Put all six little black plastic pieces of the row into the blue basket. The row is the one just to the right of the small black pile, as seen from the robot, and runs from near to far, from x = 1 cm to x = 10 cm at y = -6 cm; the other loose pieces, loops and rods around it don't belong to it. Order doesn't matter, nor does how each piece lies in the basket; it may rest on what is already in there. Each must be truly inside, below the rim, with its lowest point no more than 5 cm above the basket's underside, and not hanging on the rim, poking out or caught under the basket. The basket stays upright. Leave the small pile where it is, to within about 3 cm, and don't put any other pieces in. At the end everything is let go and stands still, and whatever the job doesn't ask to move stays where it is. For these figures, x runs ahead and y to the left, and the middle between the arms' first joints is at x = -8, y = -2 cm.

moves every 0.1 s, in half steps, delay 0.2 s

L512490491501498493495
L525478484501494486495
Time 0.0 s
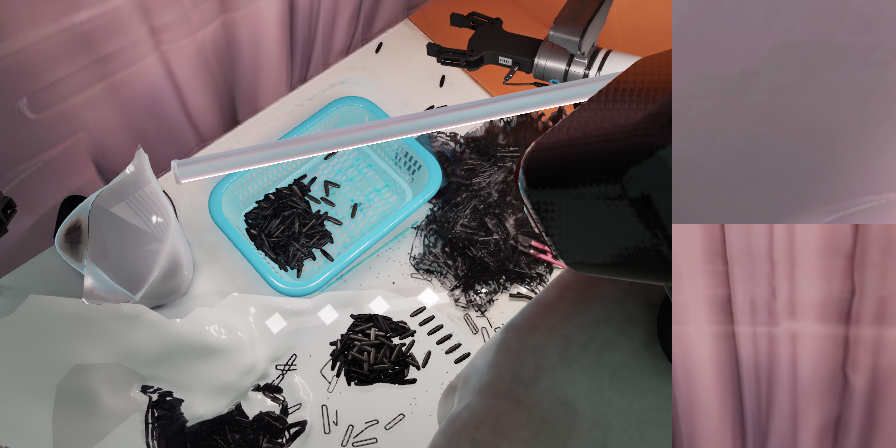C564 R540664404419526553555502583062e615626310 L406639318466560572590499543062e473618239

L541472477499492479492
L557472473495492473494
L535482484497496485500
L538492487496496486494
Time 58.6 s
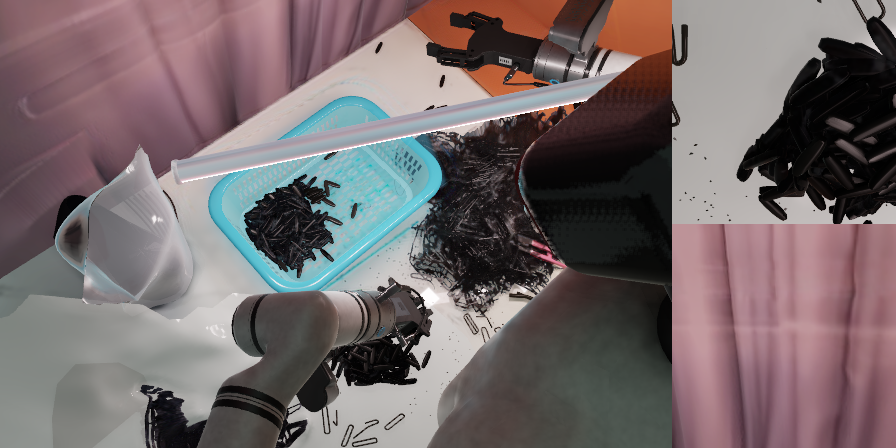C564 R540664404419526553555502583062e615626310 L532699312551581530449500586013e476620237

L492504501499498502496
L493502499
L494502498
L495502496
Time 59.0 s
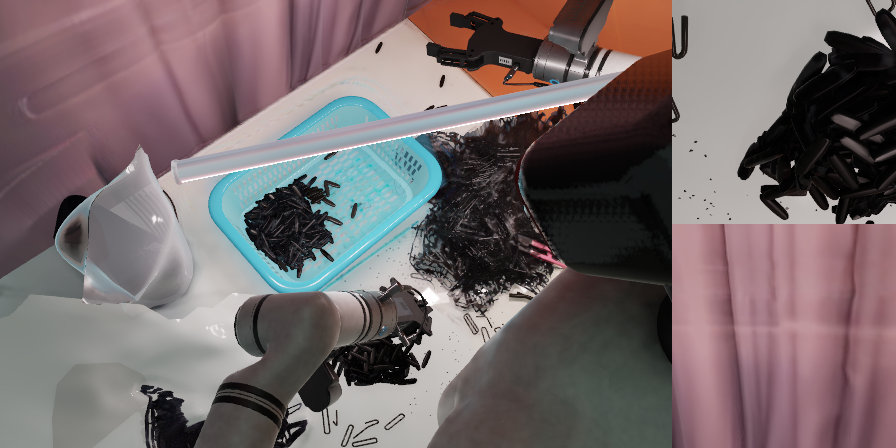C564 R540664404419526553555502583062e615626310 L533699312551580530448501586004e475619237

L497502498
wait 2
L498480503502500501496
L497458508
L488432521508498506496
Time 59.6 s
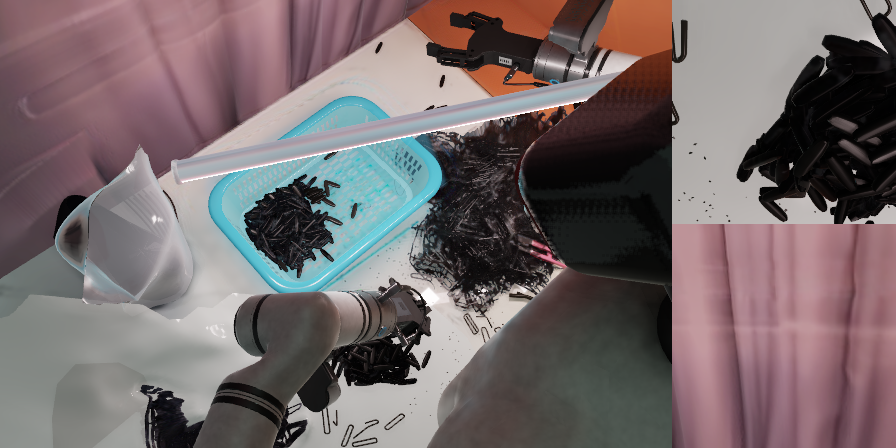C564 R540664404419526553555502583062e615626310 L532698311550581530448500586004e474619237

L479420527510498510496
L467418542516496512496
L458420553519494518496
L459440555521494519496
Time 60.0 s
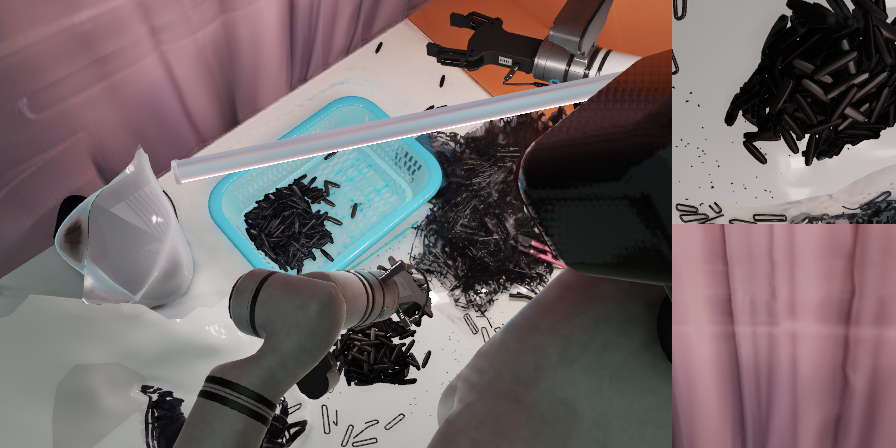C564 R540664404419526553555502583062e615626310 L529682317545581537446492584004e471616238

L462456554522494517496e509506507
L466466547517494514496e513510506
L470476551517494514496
L467486558519492515496
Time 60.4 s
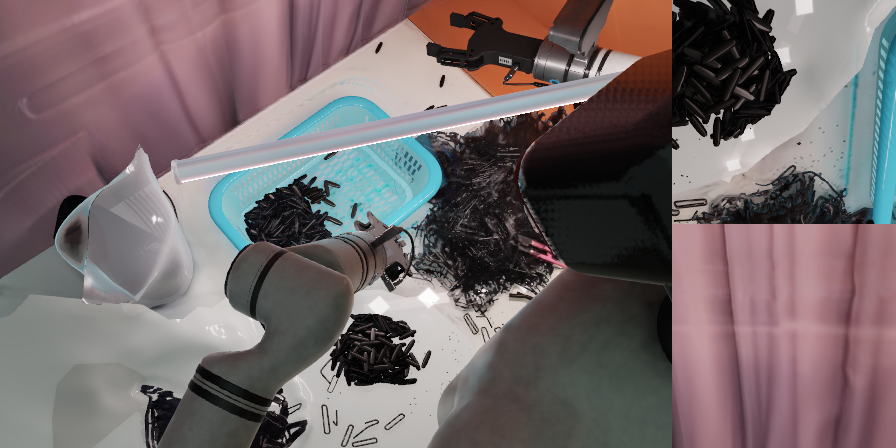C564 R540664404419526553555502583062e615626310 L521673327533581549445475579004e470615239

L472488555519494512496
L474500553517496511496
L468512556517494514496
L468516554516494512496
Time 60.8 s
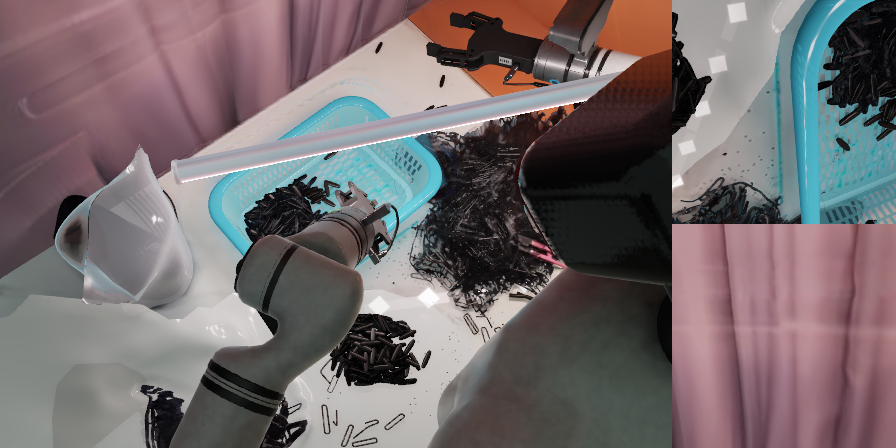C564 R540664404419526553555502583062e615626310 L512671339521576561445458572004e473617241

L476528550514496508496
L476540547512496507496
L481540541509496505496
L487536533506498502496
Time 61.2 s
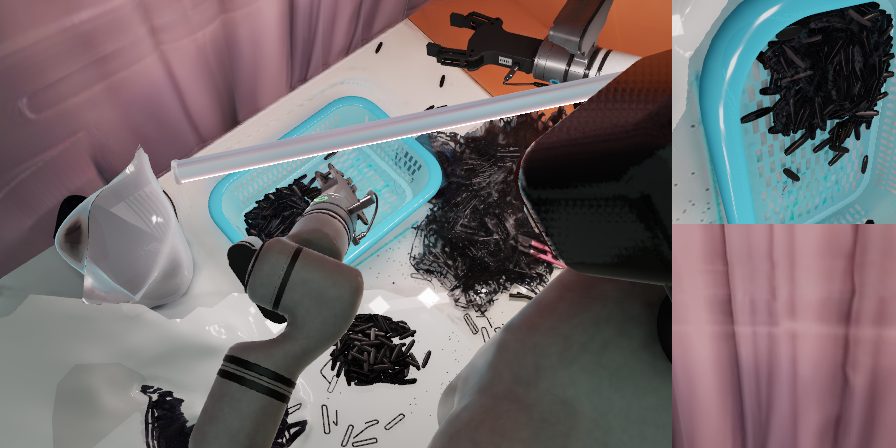C564 R540664404419526553555502583062e615626310 L504678349512572569447446565004e476619242

L495534526
L498528522504500498496
L501520518
L503516512e493492515
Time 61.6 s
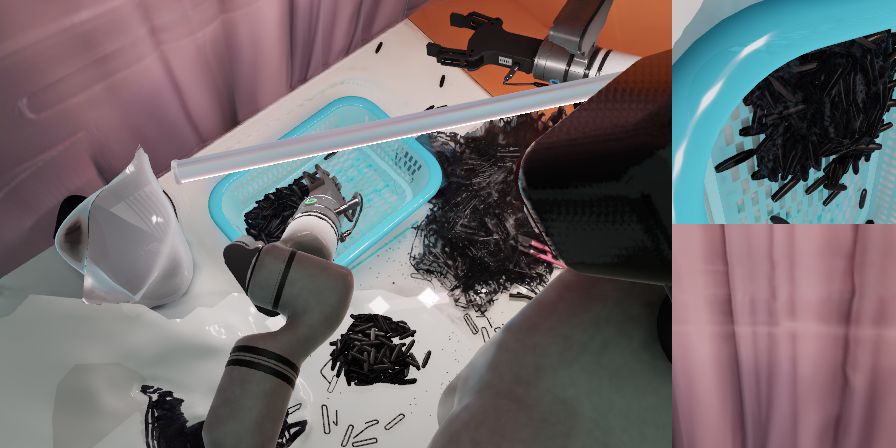C564 R540664404419526553555502583062e615626310 L500686354510570571447443563004e478620244

L504512511e490492515
L498510509
L499510507
L502510507
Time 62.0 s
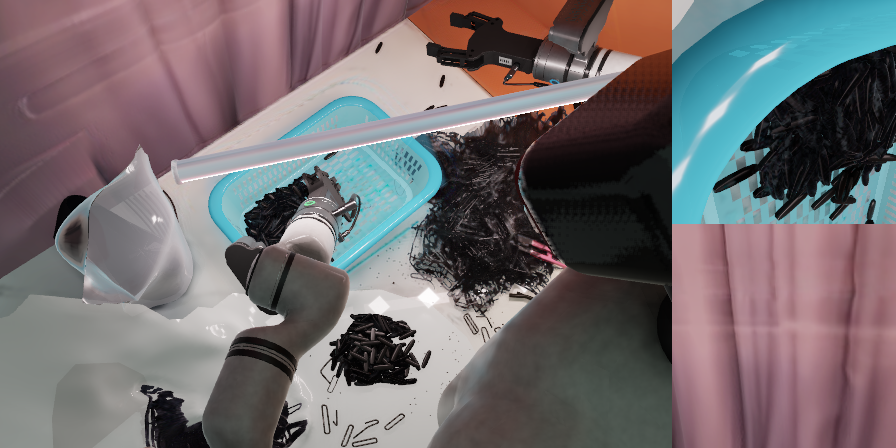C564 R540664404419526553555502583062e615626310 L500690356510570571447443563004e478619247

L505510509
L507506508501502498514
L509502505503502500509
L508500503503500500506
